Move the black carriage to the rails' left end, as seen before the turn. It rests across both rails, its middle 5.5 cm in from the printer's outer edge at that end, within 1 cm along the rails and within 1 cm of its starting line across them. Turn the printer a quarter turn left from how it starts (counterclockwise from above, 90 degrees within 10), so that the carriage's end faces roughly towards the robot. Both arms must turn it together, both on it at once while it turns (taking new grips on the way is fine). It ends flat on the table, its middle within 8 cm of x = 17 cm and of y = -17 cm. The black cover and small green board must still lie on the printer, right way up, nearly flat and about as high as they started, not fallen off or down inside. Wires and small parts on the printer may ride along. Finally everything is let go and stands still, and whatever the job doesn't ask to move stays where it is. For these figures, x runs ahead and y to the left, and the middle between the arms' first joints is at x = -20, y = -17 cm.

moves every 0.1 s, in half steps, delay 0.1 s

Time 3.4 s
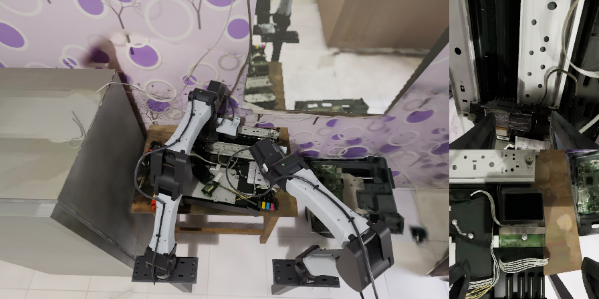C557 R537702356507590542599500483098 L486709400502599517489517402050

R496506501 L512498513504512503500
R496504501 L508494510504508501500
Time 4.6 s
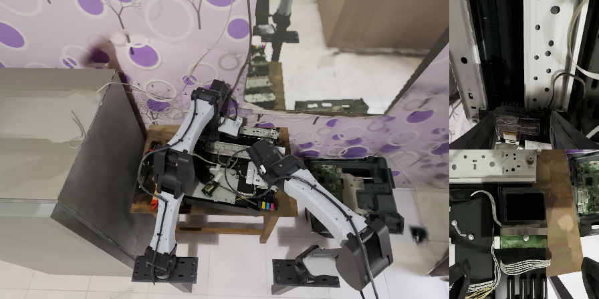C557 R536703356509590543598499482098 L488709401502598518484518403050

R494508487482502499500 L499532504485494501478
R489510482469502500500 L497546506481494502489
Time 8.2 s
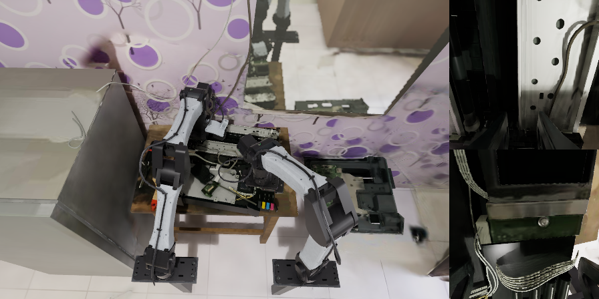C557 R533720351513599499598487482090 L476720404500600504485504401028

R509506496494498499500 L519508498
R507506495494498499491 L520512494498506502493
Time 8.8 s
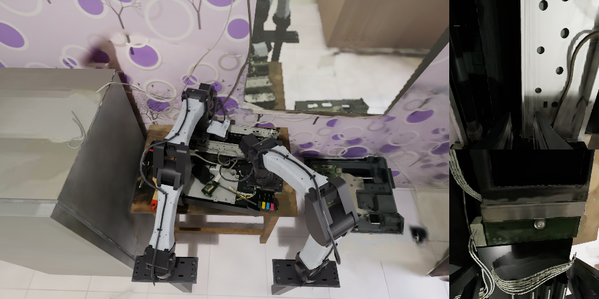C557 R534720351512599498598488482077 L477721405500600505484505401022

R498502498 L512512492
R496502497 L512510492
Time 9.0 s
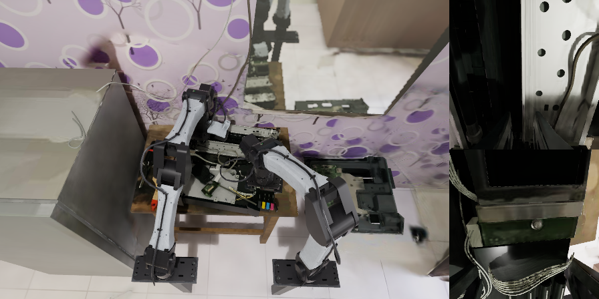C557 R534720350513599498598487482075 L477722405500600505484505401022

R496502497 L512508492
R496502497 L512508492
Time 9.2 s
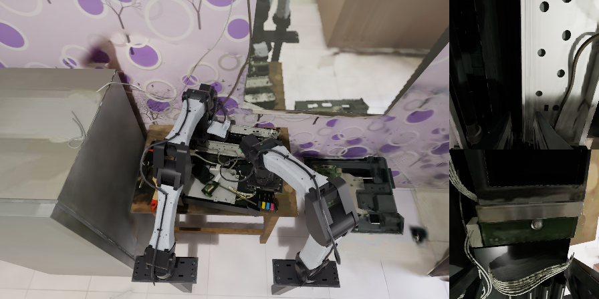C557 R534720350513599498598487482075 L477722405500600506484505401022

R496502497 L509508494
R496502497 L507508495
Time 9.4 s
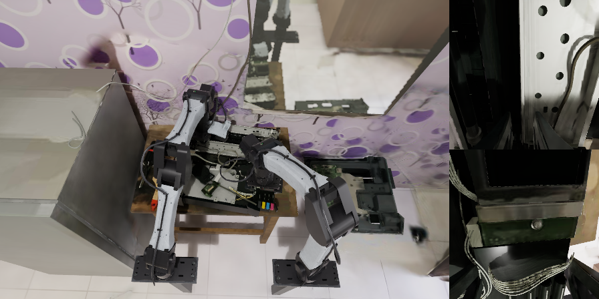C557 R534720350513599498598487482075 L478722404500600506483505402022

R496502497 L503508496
R496502497 L501508496
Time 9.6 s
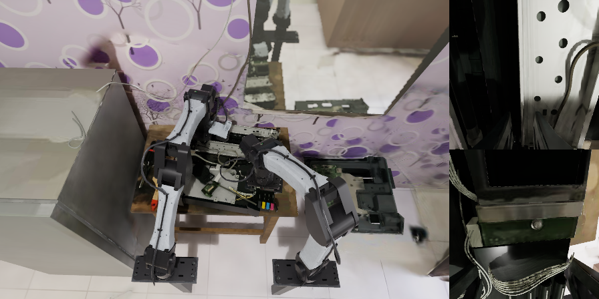C557 R534720350513599498598487482075 L479722404500600506483505402022

R496502497 L501508496
R496502497 L501508496
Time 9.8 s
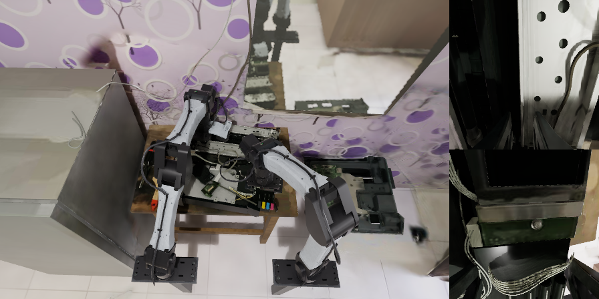C557 R534720350513599498598487482075 L479722404500600506483505402022

R496502497 L500508498
R496502497 L500508498
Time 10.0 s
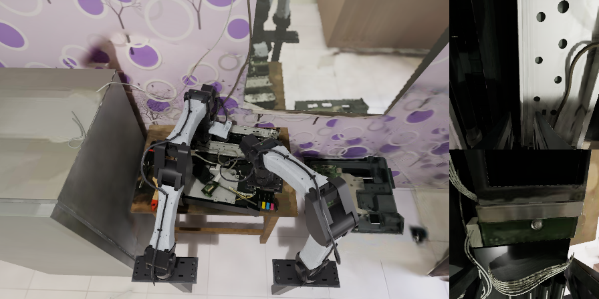C557 R534720350513599498598487482075 L479722404500600506484505402022

R496502497 L500508498
R496502497 L500508498
R496502497 L500506498
R496502497 L500506498
R496502497 L500506498
R496502497 L500506498
R496502497 L500506498
R496502497498498500460 L500506498498502500478
R496502497498498500460 L500506498498502500478
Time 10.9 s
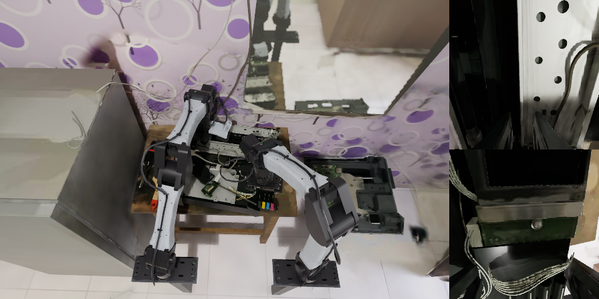C557 R534720350513599498598487482075 L479722404500600505483505402014

R496502497498498500460 L499506504500500500494
R496502497 L498506500
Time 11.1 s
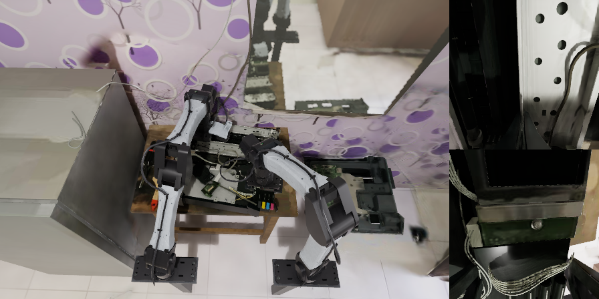C557 R534720350513599498598487482074 L479722404500600506483506402002

R496502497 L498506500
R496502497 L500506502
R496492497 L500496500
R496484497496498501490 L500484500
R494474499 L500476502498500502499
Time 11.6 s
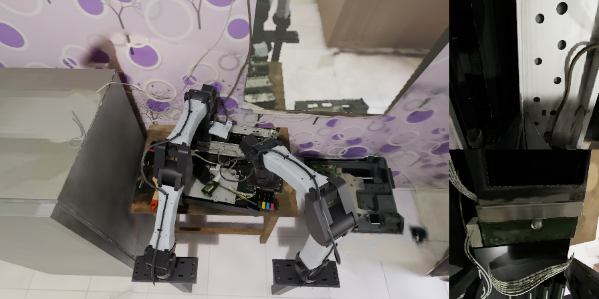C557 R534720350513599498598487482074 L479722404500600506483505402002

R494466499497498504490 L500466502
R494466501 L500466502
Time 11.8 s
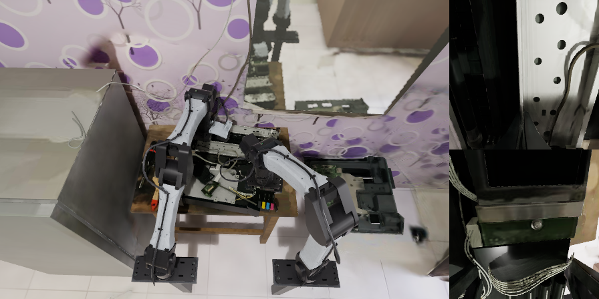C557 R534720350512599497598487482074 L479722404499600503483503402002

R494466501 L500468502
R494466501 L500468502
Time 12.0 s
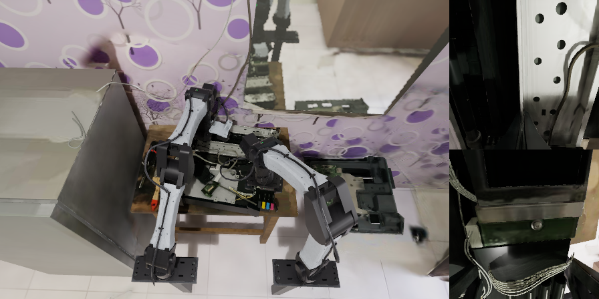C557 R534720350512599496598487482074 L479722404499600502483502402002

R494466501 L500468502
R494466501 L500468502
